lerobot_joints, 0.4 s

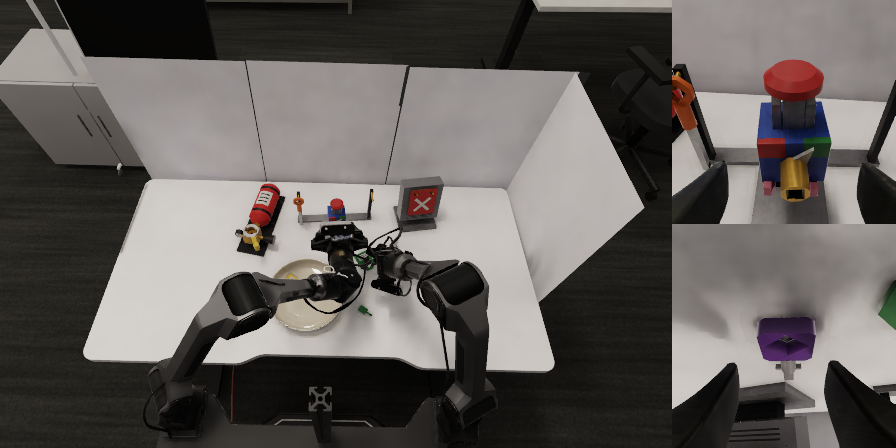R joints 30 115 -58 -72 28 -70, 406 -186 38, 56 -18 -81, 29 96 -1, 47. L joints -61 128 -85 -89 -59 56, 429 -23 138, 93 10 -36, 10 -99 0, 70. Camera -153 -35 1028, 55 2 -83, 5 -100 1
{"right_j1.pos": 30.1, "right_j2.pos": 114.6, "right_j3.pos": -57.8, "right_j4.pos": -72.2, "right_j5.pos": 27.8, "right_j6.pos": -70.4, "right_grip.pos": 47, "left_j1.pos": -60.9, "left_j2.pos": 127.8, "left_j3.pos": -85.3, "left_j4.pos": -88.6, "left_j5.pos": -58.5, "left_j6.pos": 56.3, "left_grip.pos": 70}

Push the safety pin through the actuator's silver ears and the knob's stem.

{"right_j1.pos": 18.5, "right_j2.pos": 103.6, "right_j3.pos": -49.1, "right_j4.pos": -75.2, "right_j5.pos": 5.6, "right_j6.pos": -50.0, "right_grip.pos": 47, "left_j1.pos": -60.9, "left_j2.pos": 127.8, "left_j3.pos": -85.3, "left_j4.pos": -88.6, "left_j5.pos": -58.5, "left_j6.pos": 56.3, "left_grip.pos": 70}
